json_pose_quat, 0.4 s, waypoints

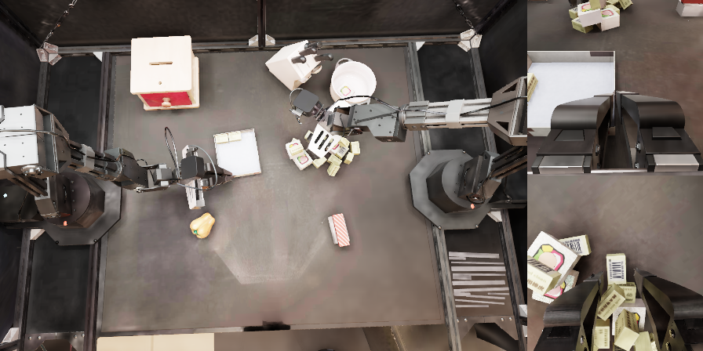R 153 -132 26, 18 26 -95, 81 -59 -1, 31. L 54 95 28, 10 -90 -43, -99 -11 1, 1. Camera -146 15 917, 22 -1 -98, -4 -100 0
{"right": {"position": [0.153, -0.132, 0.026], "rotation": [0.075, -0.879, -0.449, -0.141], "gripper": 0.031}, "left": {"position": [0.054, 0.095, 0.028], "rotation": [0.360, 0.632, -0.560, 0.398], "gripper": 0.001}}

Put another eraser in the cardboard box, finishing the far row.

{"right": {"position": [0.155, -0.126, 0.021], "rotation": [0.072, -0.880, -0.449, -0.139], "gripper": 0.032}, "left": {"position": [0.054, 0.096, 0.027], "rotation": [0.361, 0.631, -0.559, 0.398], "gripper": 0.000}}
